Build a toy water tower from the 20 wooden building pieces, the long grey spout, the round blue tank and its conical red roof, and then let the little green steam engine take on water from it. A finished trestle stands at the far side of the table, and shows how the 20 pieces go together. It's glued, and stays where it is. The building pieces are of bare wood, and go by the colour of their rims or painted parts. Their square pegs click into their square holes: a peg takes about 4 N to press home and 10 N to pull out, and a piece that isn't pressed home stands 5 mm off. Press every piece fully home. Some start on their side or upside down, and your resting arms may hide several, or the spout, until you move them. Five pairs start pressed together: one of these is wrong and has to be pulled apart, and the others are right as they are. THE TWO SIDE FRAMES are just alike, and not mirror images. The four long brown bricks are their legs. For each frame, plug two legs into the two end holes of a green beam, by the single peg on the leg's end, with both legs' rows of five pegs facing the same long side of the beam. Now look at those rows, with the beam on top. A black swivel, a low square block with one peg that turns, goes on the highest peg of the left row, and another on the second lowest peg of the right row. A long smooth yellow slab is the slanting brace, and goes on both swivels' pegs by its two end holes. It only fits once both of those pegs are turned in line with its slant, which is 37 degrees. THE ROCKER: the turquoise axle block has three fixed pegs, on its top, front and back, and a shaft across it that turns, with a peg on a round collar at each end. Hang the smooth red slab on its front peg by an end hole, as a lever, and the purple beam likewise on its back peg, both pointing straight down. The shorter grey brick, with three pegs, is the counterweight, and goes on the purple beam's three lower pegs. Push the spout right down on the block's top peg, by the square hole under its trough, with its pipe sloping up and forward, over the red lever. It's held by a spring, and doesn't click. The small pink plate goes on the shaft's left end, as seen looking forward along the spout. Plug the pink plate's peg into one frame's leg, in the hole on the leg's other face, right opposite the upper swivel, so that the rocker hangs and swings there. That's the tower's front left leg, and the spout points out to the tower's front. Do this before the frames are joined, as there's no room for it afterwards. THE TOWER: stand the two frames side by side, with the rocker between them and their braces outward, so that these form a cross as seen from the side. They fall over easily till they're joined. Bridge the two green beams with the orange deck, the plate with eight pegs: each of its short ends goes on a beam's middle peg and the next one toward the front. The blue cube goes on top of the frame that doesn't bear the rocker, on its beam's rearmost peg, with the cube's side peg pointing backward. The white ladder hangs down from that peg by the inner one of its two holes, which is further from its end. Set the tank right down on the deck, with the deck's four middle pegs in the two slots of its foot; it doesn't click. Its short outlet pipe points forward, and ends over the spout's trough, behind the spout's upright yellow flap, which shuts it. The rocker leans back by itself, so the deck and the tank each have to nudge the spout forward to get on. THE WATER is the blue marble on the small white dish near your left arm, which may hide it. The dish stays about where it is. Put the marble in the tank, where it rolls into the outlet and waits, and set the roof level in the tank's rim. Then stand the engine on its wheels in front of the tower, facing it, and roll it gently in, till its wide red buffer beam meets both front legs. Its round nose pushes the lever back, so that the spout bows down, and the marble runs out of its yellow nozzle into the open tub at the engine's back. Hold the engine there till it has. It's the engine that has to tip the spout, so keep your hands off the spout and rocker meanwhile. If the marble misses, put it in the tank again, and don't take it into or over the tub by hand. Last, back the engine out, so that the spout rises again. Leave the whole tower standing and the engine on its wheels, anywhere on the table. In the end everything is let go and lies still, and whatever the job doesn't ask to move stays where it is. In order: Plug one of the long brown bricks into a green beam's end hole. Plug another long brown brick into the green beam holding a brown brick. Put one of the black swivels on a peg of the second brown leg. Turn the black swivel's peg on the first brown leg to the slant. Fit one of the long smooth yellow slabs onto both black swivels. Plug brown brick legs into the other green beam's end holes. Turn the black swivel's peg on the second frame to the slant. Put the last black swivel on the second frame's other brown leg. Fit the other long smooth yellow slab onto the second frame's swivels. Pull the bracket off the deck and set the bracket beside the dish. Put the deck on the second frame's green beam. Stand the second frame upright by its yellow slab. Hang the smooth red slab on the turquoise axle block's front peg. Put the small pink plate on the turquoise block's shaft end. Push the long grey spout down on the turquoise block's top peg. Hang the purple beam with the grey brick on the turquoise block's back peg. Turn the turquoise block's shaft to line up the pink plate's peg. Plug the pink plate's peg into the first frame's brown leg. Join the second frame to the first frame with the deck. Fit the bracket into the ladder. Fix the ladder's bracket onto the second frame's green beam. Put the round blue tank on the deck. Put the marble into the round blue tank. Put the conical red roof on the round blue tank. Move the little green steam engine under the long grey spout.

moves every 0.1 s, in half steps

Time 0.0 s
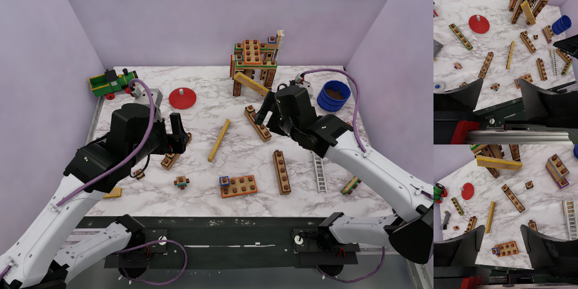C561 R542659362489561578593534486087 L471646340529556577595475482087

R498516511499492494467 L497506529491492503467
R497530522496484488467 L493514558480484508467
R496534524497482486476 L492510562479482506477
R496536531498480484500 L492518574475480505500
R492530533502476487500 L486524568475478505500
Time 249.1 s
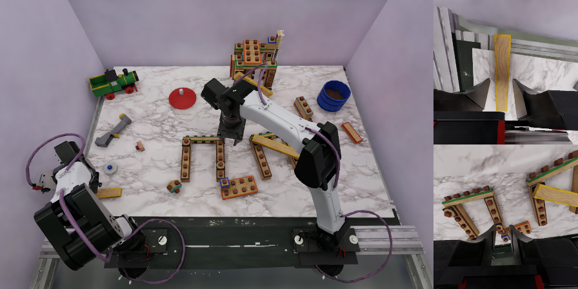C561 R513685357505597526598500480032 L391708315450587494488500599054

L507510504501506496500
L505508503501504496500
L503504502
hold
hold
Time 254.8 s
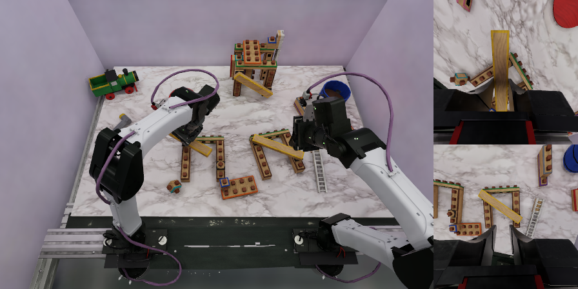C561 R564669349482574564598507520032 L475687359463589526554497584031

R508498506520486499500 L554498473497504505490
R507494507520488499500 L555500474497506505490
R500490514516490501500 L533500476497502505490
R500494514516490501500 L518506481497498505490
R501496513514490500500 L509512482498498506490
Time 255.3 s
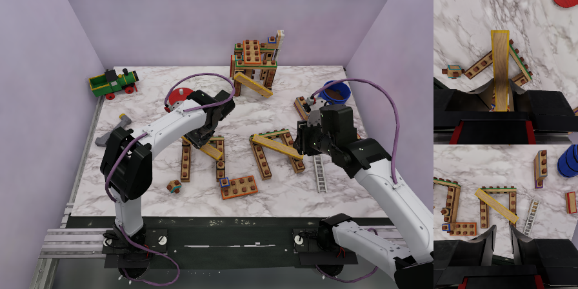C561 R567670347481571568597503524032 L484688357464589528558497582031

R502498508514490500500 L511516483497498508490
R501494510514490500500 L511520483496500507490
R498492513516490501500 L510520485497500505490
R498494513513490502500 L507518486
R497496512513492502500 L509518487
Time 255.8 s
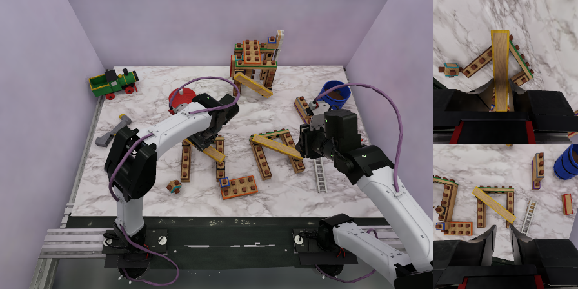C561 R569671346481568570597501526032 L487690356464589529559498581031

R497494512513492502500 L510522485
R494494513513492502500 L506522484497500505490
R493492514511492502500 L500520486496498507490
R492492516509492504500 L494516487496498507490
R490492515508494503500 L494512487497498505490
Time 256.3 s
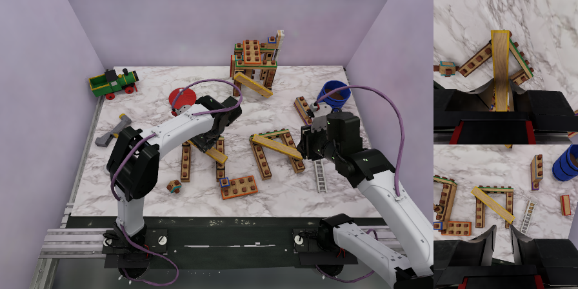C561 R570671346481567572596499527032 L489691355464589529559497581031

R490492515508494503500 L493510488497498505490
R488492514508494503500 L494510487497498505490
R491494513506494502500 L495508489497498505490
R492496509503496502500 L495506489
R494500506 L493504493
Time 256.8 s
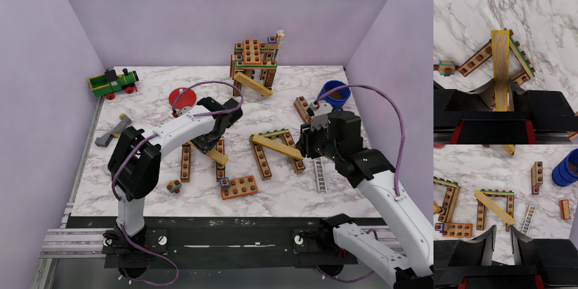C561 R569670348478564574596500529032 L489692355463588529558498581031

R498502503 L493502493
R500504500 L493500496
R501504498 L495500497
hold
hold
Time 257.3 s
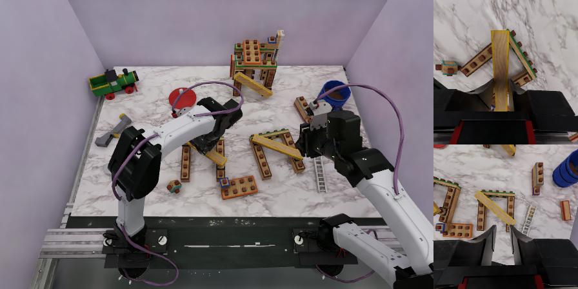C561 R569670348477564573596500529032 L488692354462588528558500581031

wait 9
L501506498
L501510496498502499490
L499514497
L504512501
L508508506
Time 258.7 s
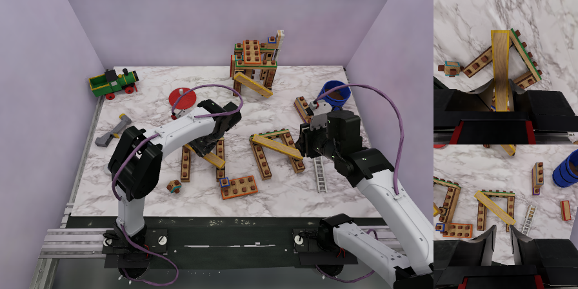C561 R569670348477564573596500529032 L487695352460588526558502581031

L512508508503502495490
L510506507
L510504507
L510504507
L510504507
L510504507
L508504506
L508502506
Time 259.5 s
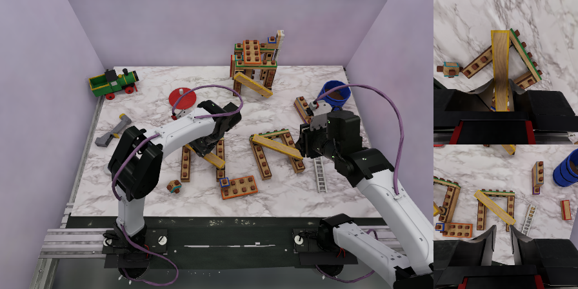C561 R569670348478565573596500529032 L487695353460588526559502581031

L507502504
L507502504
L503496502501500498490
L500490500
L505488503
L510486507501500496490
L511484509
L511484509503500495490
L512484508503500495490
L512484508503500495490
L511484509503500495490
L511484509503500495490
L510486507
L505490503
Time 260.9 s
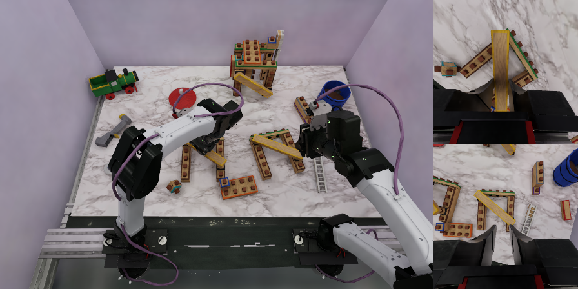C561 R569670348478565573596500529032 L488694354462588528559500581031

L503496499
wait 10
L497500498
L496502495
L496506495
L496510495
L496512495
L496516495
L496516495
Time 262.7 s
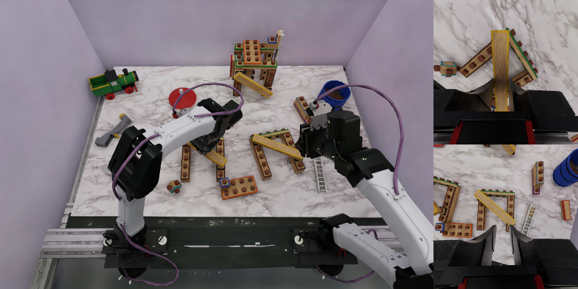C561 R569670348478565573596500529032 L488694354462588528559500581031

L497514498
L498510499
L498510499
L498510499
L498510499
L498508499
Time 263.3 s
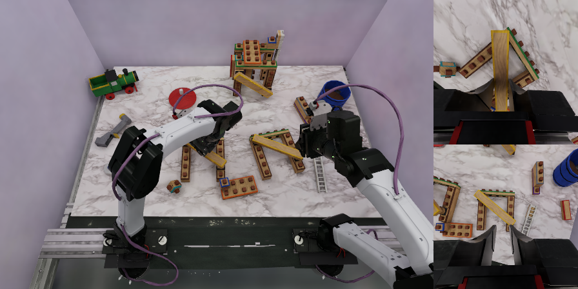C561 R569670348478565573596500529032 L488695354462588528559500581031

hold
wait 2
L508508498498498496490
L517516499497500493490
L522514500498498492490
L525514502499498490490
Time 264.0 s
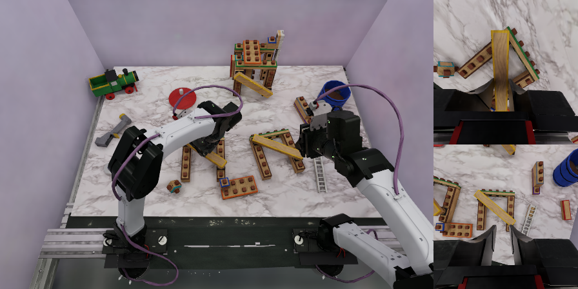C561 R569670348478565573596500529032 L488696354463589528559499581031

L527510503499498490490
L527510506499498490490
L529508507502498489490
L531508508502498489490
L523508506500498493490
L514508504501498496490
L508508503498498499490
L502510501
L498510499496498502490
L492510497495498504490
L487510494494500508490
L489510495496500507490
L492510494496500507490
L492510494496500507490
L492510494496500507490
L492508494496500507490
L492510494496500507490
L492510494496500507490
L491508496496498507490
L491508496497498505490
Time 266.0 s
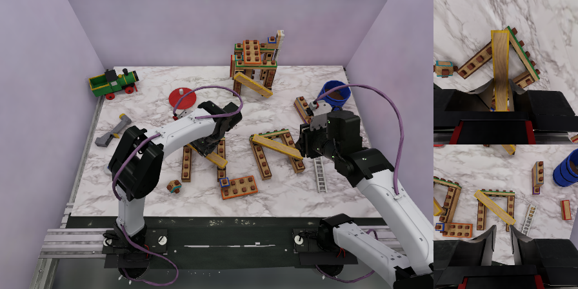C561 R569670348478565573596500529032 L489696353463589527559500581031

L492506494497500505490
L493504496
L493504496
L493504496
L493502496
L493502496
L498528482488498504490
L501554467481500504490
L502556465481500504490
L499568454473498504490
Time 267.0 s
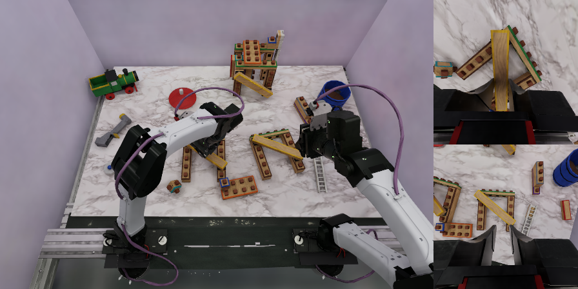C561 R569670348478565573596500529032 L489698353462589527559501581031

L499584447469498503490
L500582450469498503490
L499580451472498503490
L499574451472498503490
L499574451472498503490
L499574451472498503490
L499574451472498503490
L498544470484498502490
L499514490497500501490
L498496499503500499490
L499482509509500501490
L497486505506500502490
L497486505506500502490
L498490503
L497492501504500501490
L499492502
L497492501
L497492501
L499492502
L497492501
L497492501
L497492501
L497492501
L497494501
L499494502
L499494502
L501494503
L501494503
L501494503
L501494503
L501494503501500498520
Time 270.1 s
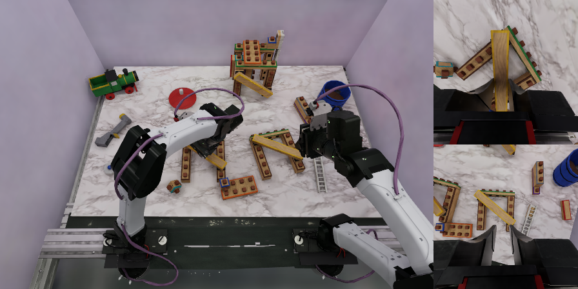C561 R569670348478565573596500529032 L488698353461588527559501581031

L502494504501500498520
L502494504501500498519
L508496506
L513496506502500494500
L514496507503500492500
L514498507503500492500
L513498506502500494500
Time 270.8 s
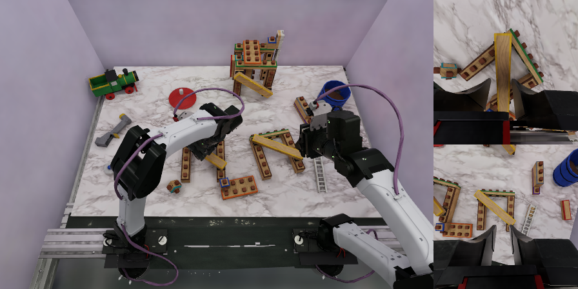C561 R569670348478565573596500529032 L487697353459587527559503581050

L513498506502500494500
L511500505
L511500505
L509500504
L508498503
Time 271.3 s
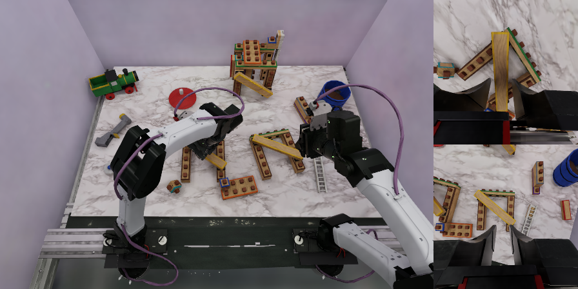C561 R569670348478565573596500529032 L488697353460587528559501581050

L504500501
hold
hold
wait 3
L509464489500502500500
L521426483498504499500
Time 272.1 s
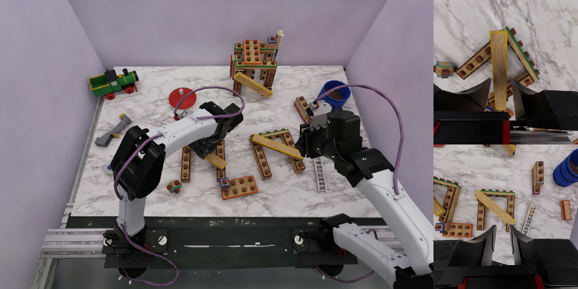C561 R569670348478565573596500529032 L489695354462588529559499581050

L534424463492518497500
L538444443485532497500
L529480423478540500500
L526494421477546499500
L527498424478548497500
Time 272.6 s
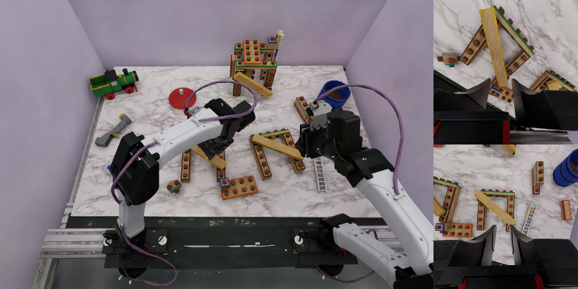C561 R569670348478565573596500529032 L499686346472591530574500568050

L527502424479550496500
L530502429480550494500
L533506433483550493500
L530508436484550492500
L527510441486546493500
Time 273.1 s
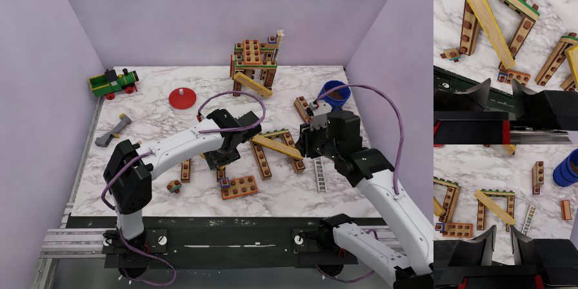C561 R569670348478565573596500529032 L504685334484595527590503543050

L522508452488538492500
L516514465492530494500
L510522473493522496500
L507528478495516497500
L507526483497514498500
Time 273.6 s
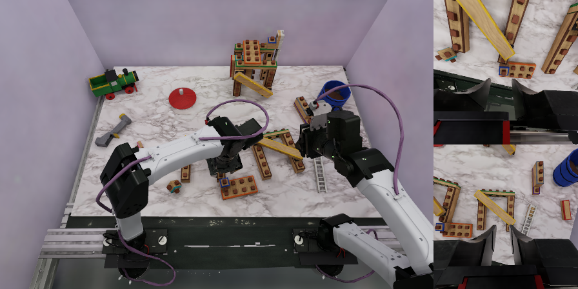C561 R569670348478565573596500529032 L507687329491597524596502529050

L508524484498512496500
L508520484498512496500
L508520484498510496500
L506516487498508496500
L505512489499506497500
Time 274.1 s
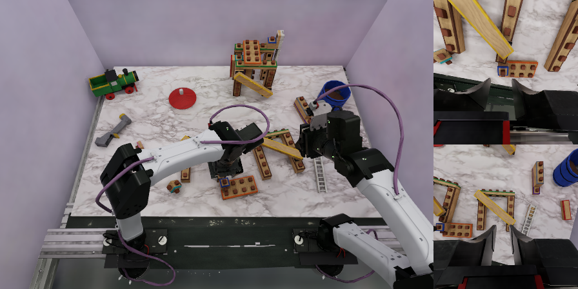C561 R569670348478565573596500529032 L508690327493597523597501524050

L501508491
L501506491
L499506490
L498506492
L498506492
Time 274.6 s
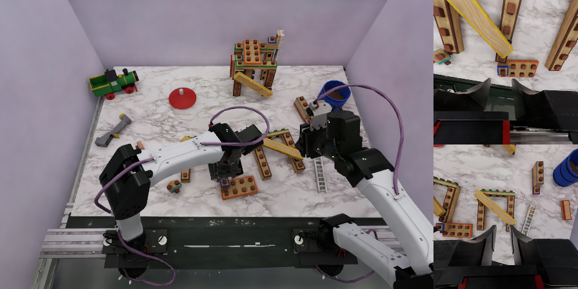C561 R569670348478565573596500529032 L508691326494597524597501522050

L501502496
hold
hold
hold
L500518500
L501534498501500498500
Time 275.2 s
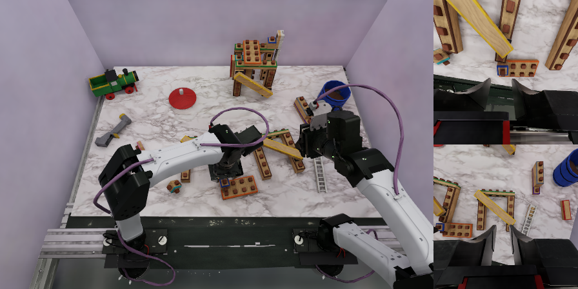C561 R569670348478565573596500529032 L508692326494597523598501522050

L501532498
L506532502
L511526505
L510530507
L507526504
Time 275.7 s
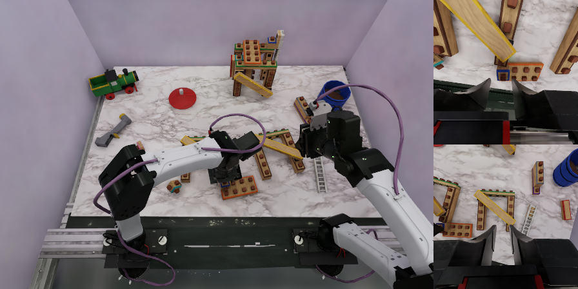C561 R569670348478565573596500529032 L508697325495597524598500522050

L507524504
L504524505
L501530503
L498532503
L499532504
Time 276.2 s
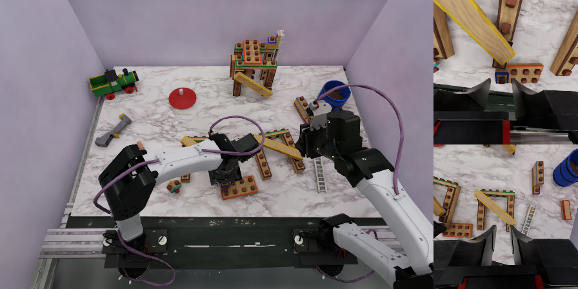C561 R569670348478565573596500529032 L508700326496597525598498522050

L499528504
L499524504
L498520503
L498520503
L496520502497498505500
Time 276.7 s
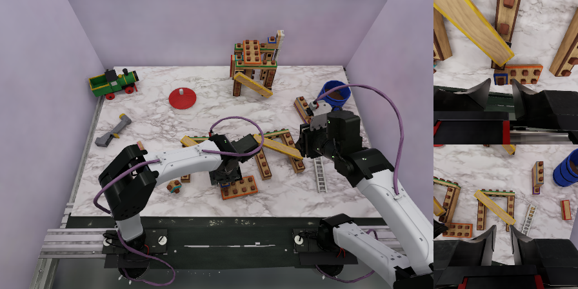C561 R569670348478565573596500529032 L509701326497597525598497521050

L496520502497498505500
L496518502
L497512501
L497504501
hold
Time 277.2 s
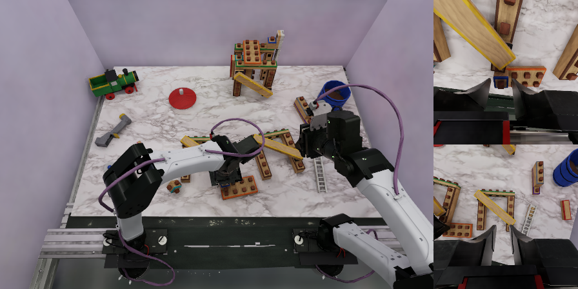C561 R569670348478565573596500529032 L508703326495597524598499521050

L499500502500498500460
L499500502500498500460
L499500502500498500463
L497500501500498500470
L497500501500498500470
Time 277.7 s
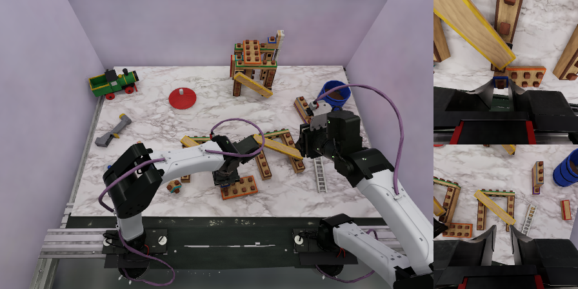C561 R569670348478565573596500529032 L508703326495597524598499521031

L497500501500498500470
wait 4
R487492501506492506540 L499484502
R474484499510486514540 L499468502
R462476499516478520540 L501450498
R455468499521474523516 L504434498501500498490
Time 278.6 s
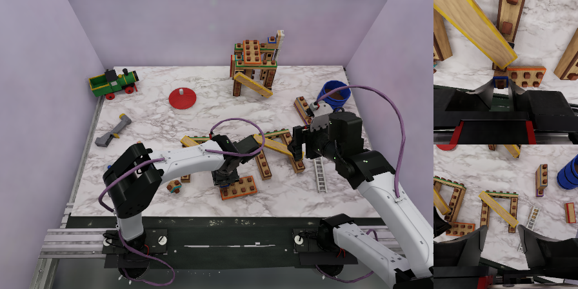C561 R567669347473562573595503532075 L508703325494597523598500522031

R452462500524470525511 L509418501499502490490
R451460498525468524500 L513410502497502479490
R450458496525466524500 L517396497494504465490
R450456493526464522500 L519384493493506457490
R450454488527464520500 L522376488493510450490
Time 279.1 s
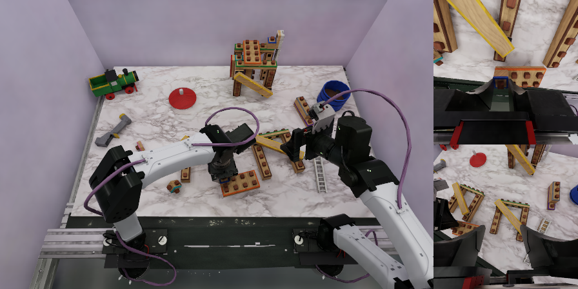C561 R559664346452547574587513548085 L508690325505598519597490524031

R451454487528464519500 L525374483493514445490
R453454483529464517500 L525374481494518443490
R457454481529464517500 L523374477497520443490
R467464485524472511500 L522404481500518457490
R469462482524470511500 L524406482501520455490
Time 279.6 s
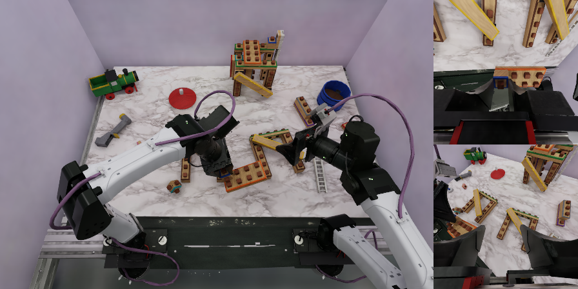C561 R553658344436532570576515563085 L509673323532593515591465521031

R467462478527468510500 L525408483502522453490
R467462471528466512500 L531400489504524447490
R466462465531464511500 L537392496510526442490
R466458461532462509500 L549400506515528438490
R469460460532462509500 L558410514518530437490
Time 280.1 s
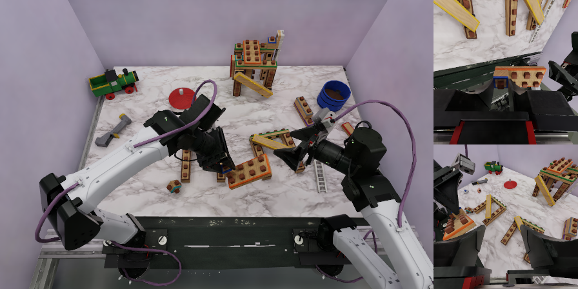C561 R549653339424519562565511575085 L510662322552585512583447516031

R470464458532462507500 L564424526519532438490
R471468454532462507500 L567430533522534438490
R473470451533462505500 L566428539527534438490
R476472450534462503500 L564432540528536439490
R484480463525472502500 L552442527525530452490
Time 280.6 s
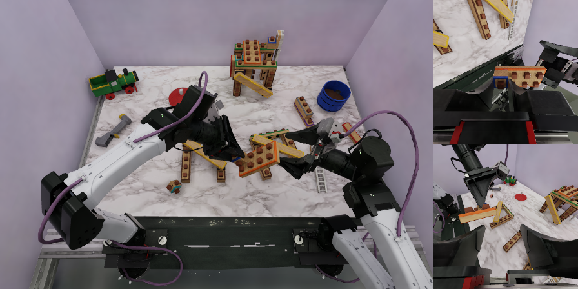C561 R544646331412504547547499588085 L518655329576564509564424503031

R481486463523472501500 L544444524527530453490
R483490465522474500500 L537444520527528456490
R481492463520474499500 L534444520529528457490
R486494474516482498500 L529450514525522466490
R483498482513486499500 L525454509523522469490
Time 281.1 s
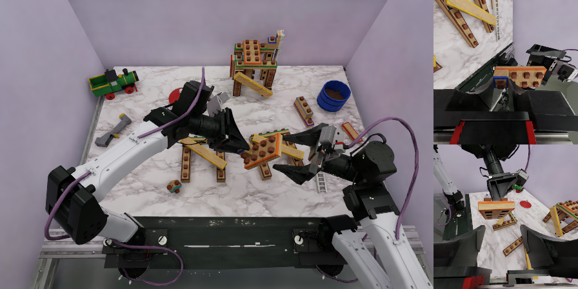C561 R542644327407500537536490593085 L522652333586551507551414492031

R482502488510488499500 L520454506523520472490
R478506490508490498500 L518456509523520472490
R477506494508492498500 L517460511523520472490
R478508497507494500500 L517460511523520472490
R481510504506496499500 L514462507522520474490
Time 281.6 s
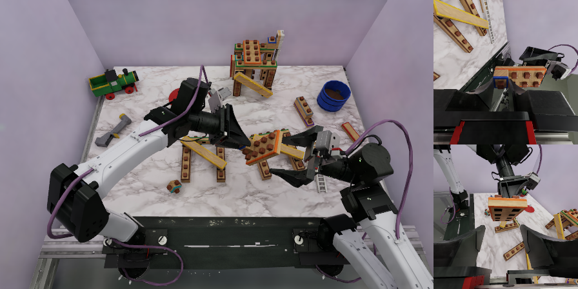C561 R538643324404498529529486594085 L523649335590543505543411485031

R488510507 L513464502520518477490
R493508510 L513466499518516481490
R497506508 L512468496516514484490
R498506506 L511470498514512486490
R497506505 L511472498513510487490
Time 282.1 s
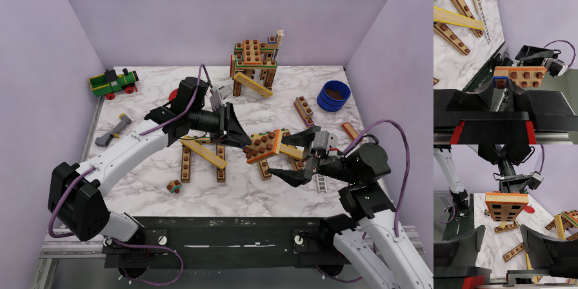C561 R537644324404497529529485594085 L524648336592538503538410480031

R497506505 L508476498512510489490
R497506505 L507480500510506492490
R498506503 L504486501505504496490
R499504502 L503490502
L502492501
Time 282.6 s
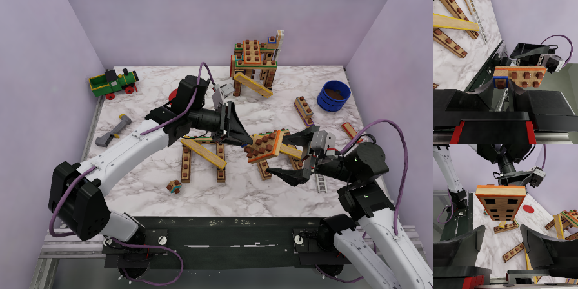C561 R537645325405498530530484594085 L525646335594535501534409476031

L501490503
L501490503
L500494500
hold
L498504499
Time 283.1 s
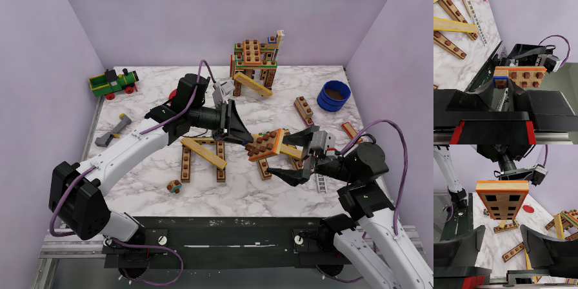C561 R537645325405498530530484594085 L525645336594534501533409474031

L498504499
L498504499
L498504499
hold
hold
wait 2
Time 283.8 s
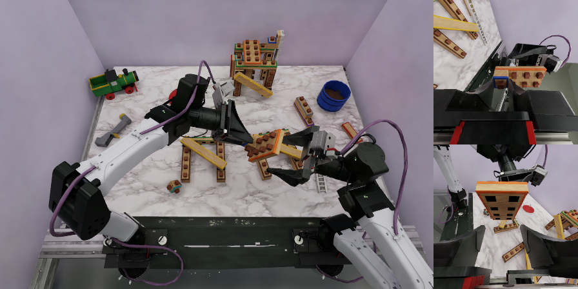C561 R537645325405498530530484594085 L525645335594534501533409475031

R489504505
R477506509498502499500
R468510515
R470512523499508497500
R482504527503510499500
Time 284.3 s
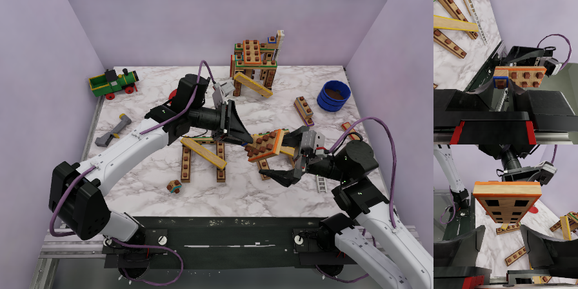C561 R532647325404500527527487595085 L525645335594534501533409475031

R486498524504510501500
R488494521506508502500
R486496517506506502500
R484496516504504501500
R486496514504504501500
